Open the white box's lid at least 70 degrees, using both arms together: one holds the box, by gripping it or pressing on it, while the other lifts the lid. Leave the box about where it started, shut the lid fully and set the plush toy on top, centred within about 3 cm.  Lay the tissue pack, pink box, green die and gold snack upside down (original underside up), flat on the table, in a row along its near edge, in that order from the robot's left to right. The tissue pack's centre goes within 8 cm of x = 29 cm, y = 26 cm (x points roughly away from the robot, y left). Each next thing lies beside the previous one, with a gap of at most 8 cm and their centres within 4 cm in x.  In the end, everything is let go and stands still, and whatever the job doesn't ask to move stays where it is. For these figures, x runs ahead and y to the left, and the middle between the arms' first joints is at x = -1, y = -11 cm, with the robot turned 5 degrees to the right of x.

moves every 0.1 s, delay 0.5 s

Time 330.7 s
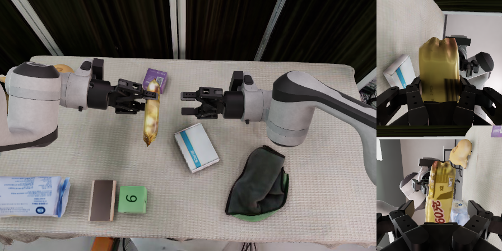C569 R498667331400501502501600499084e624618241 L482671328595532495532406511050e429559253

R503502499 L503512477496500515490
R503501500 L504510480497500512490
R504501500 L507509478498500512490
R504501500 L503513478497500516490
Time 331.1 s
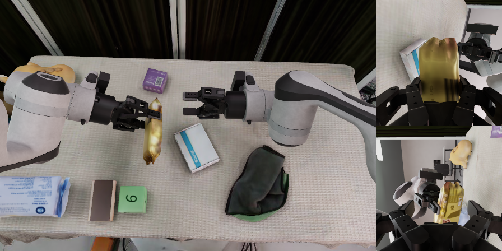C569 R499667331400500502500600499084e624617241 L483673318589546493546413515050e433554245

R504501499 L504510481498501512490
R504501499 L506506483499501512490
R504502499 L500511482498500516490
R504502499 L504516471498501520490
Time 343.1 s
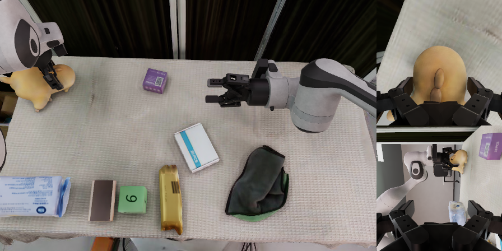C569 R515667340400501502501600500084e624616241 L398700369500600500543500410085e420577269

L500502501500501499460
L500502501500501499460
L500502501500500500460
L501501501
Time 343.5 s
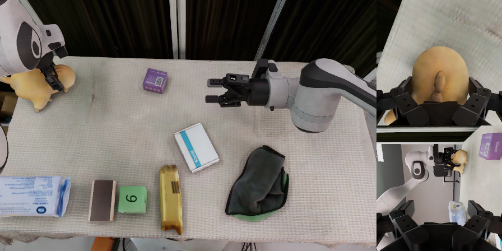C569 R515667340400501502501600500084e624616241 L398701369500600500544500410079e420578270

hold
hold
hold
hold
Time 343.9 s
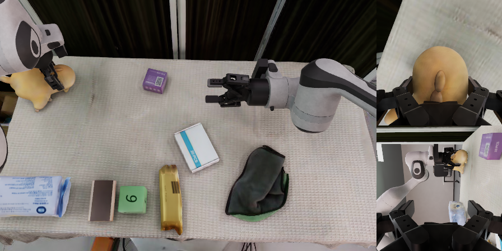C569 R515667340400501502501600500084e624616241 L398701369500600500543499410077e420578270

R501501500 L501491499
L502482499500502500490
R502501500 L511474492500505500490
R502500500 L520472486500508500490
R502500500 L521479485500507500490
R502500500 L522485485500507500490
R502501500 L524489484500508500490
R502501500 L529489481500508500490
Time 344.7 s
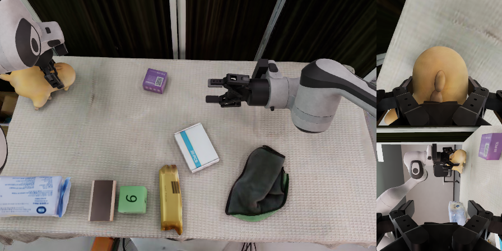C569 R516667340400501502501600500084e624616240 L400696369500600500540500408077e421575268

R502501500 L530488481500508500490
R502501500 L527490481500508500490
R502501500 L527492481500508500490
R503501500 L528493481500509500490
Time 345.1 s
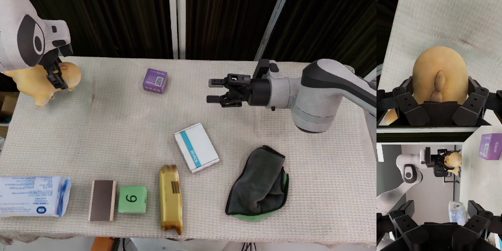C569 R516667340400501503501600500084e625616240 L408690364500600500530500405077e424568263

R502500500 L529493481501509500490
R502501500 L528493482501508500490
R502501500 L528494481500508500490
R502501500 L528494481500508500490
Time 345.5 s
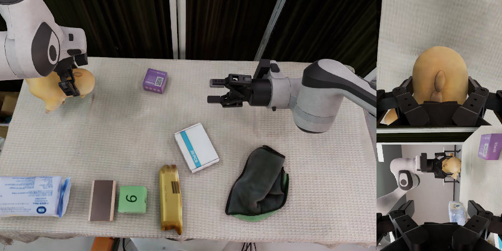C569 R517667340400501503501600500084e625616240 L422687356500600499517499401077e429561256

R503501500 L528494482500508500490
R502501500 L528494481500508500490
R502501500 L528494481500508500490
R502501500 L528495481501508500490
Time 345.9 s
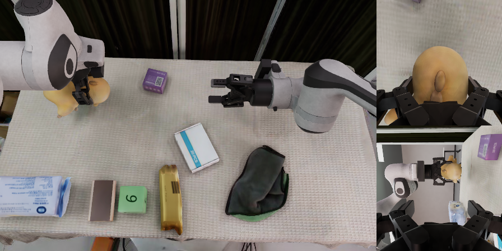C569 R518667340400501503501600500084e625616240 L435685348500600499504499400077e432557250

R503501500 L528496481501508501490
R503501500 L528496481500508501490
R502501500 L528496482500508500490
R502501500 L527496482500508500490
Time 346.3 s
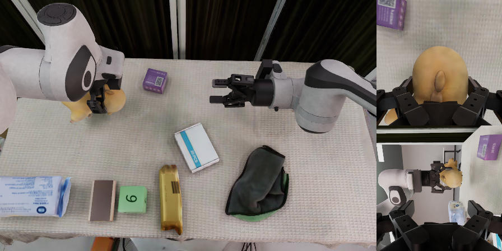C569 R519667340400501503501600500084e625616240 L448684341501600499492499400077e435554245

R502501500 L527496481500508500490
R503501500 L528496482500508500490
R503502499 L528496482500509500490
R503502499 L527497482500509500490
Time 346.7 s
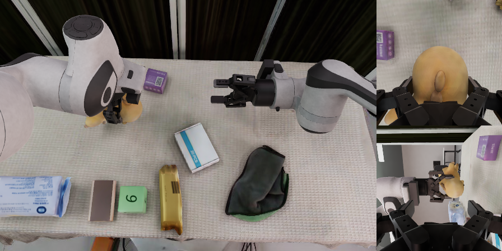C569 R519668340400501503501600500084e625616239 L459683334500600499481499402077e438552241

R502501500 L524498483500507500490
R502501500 L525498484501508500490
R503501500 L526498483501509500490
R503501500 L522498485500508500490
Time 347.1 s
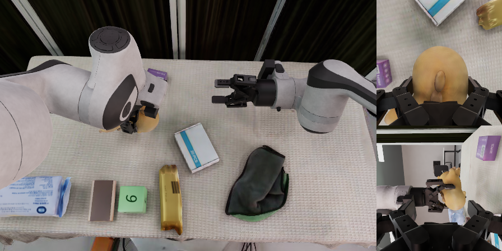C569 R520668340400501503501600500084e625616239 L473682326500600499467499406077e441550237

R503501500 L521498486500508500490
R502501500 L523499485500510500490
R502501500 L518499487500507500490
R503501500 L518500488500508500490
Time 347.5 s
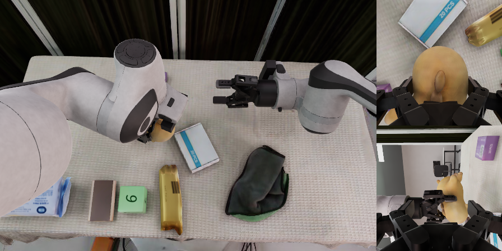C569 R521668340400501503501600500084e626616239 L485683319500600499455500411077e444549235

R503501500 L518501488500511500490
R503502500 L526503484500512500490
R503501500 L527504484501512501490
R503501500 L519504489501512501490
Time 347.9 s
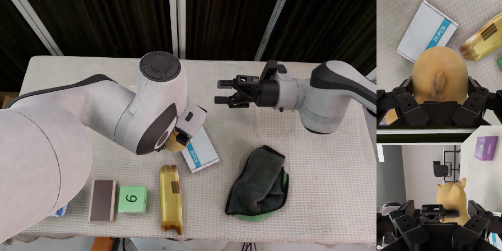C569 R522668340400501503501600500084e626616238 L494683313500600499446499416077e446549234

R504500500 L517504490500512500490
R503500500 L515505492500512500490
R503500499 L513506493500512500490
R502500499 L509507495500512500490
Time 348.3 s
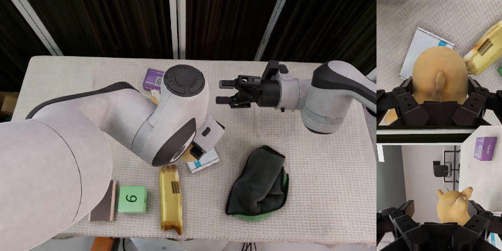C569 R523669340400501503501600500084e626616238 L504684307500600499433499426077e448549234

R502500500 L507507496500512500490
R502500500 L503504499500507500490
R501499500 L502504499500506500490
R501498500 L501505500500509500490
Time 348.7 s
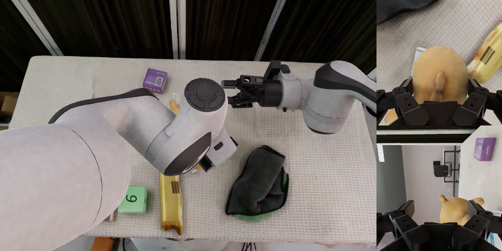C569 R524668340400501503501600500084e626616238 L511687302500600499420499440077e450551235

L500505500500507501490
R501498500 L500505501
L499503501501501500490
R500498499 L499504500
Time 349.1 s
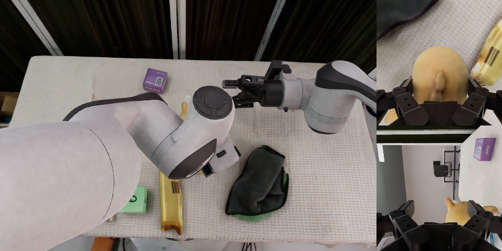C569 R525668340400501503501600500084e626616238 L514690301500600499413500451077e451552238

L498504500
L498504501
R500499500 L499502501500501501514
L500500501500501501508
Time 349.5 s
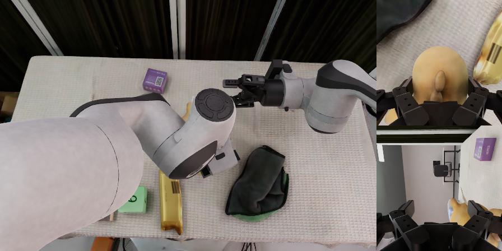C569 R525668340400501502501600500084e626615237 L515692301500600499409499458077e452553240

L500499501500500500508
L498499500
L498499500
L498499499
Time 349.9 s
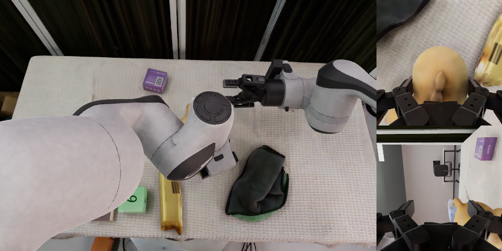C569 R525667340400501502501600500084e627615237 L514694301500600499409500459077e452554241

L499498500
hold
hold
hold
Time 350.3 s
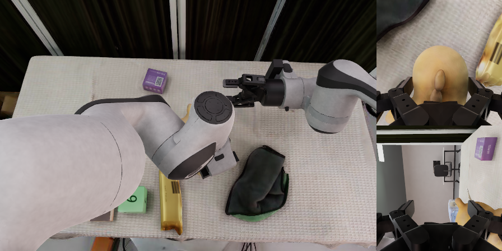C569 R525667340400501502501600500084e627615237 L515694301500600499409500459085e452554242

hold
L500491500
L500481500
L500464500
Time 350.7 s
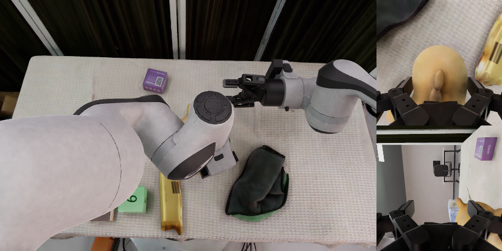C569 R525667340400501502501600500084e627615237 L514694301500600499409500459085e452553241

L500455499
L500451499
L500451500
L500453500
L500453500
L500465499
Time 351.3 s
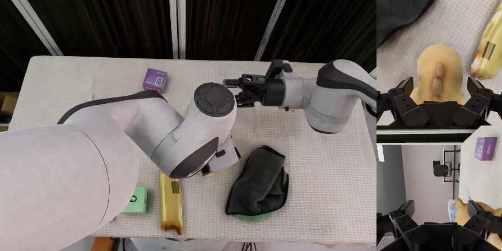C569 R525667340400501502501600500084e627615237 L514681301500600499409500459085e450550232

L500476500
L500493501
L500499502
hold
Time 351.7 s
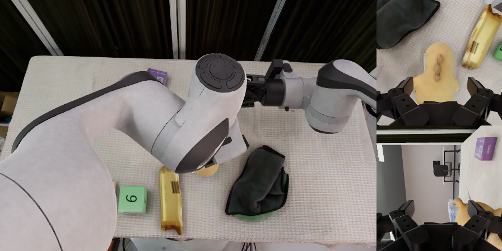C569 R525667340400501502501600500084e627615237 L514663301500600499409500459085e448546220

hold
hold
hold
hold
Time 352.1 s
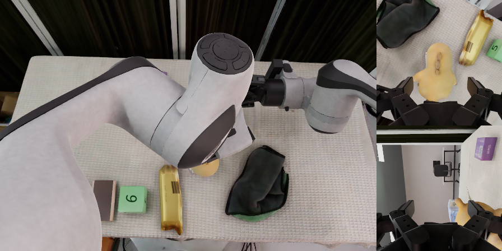C569 R525667340400501502501600500084e627615237 L514654300500600499409500459085e446545214

hold
hold
hold
hold
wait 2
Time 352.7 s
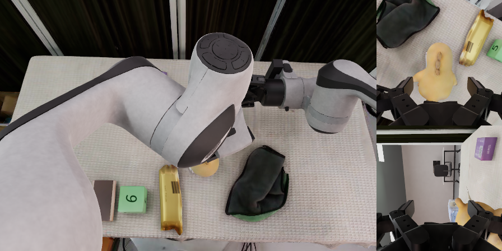C569 R525667340400501502501600500084e627615237 L514655301500600499409500459085e446545215

hold
hold
hold
hold
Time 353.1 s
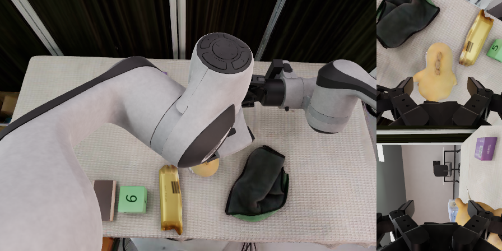C569 R525667340400501502501600500084e627615237 L514655301500600499409500459085e446545215

hold
hold
hold
hold
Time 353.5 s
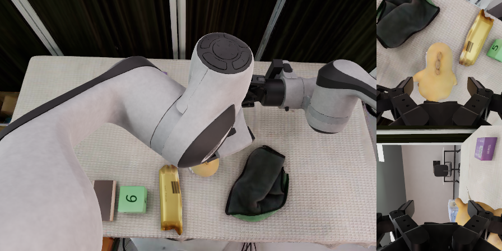C569 R525667340400501502501600500084e627615237 L514655301500600499409500459085e446545215

done
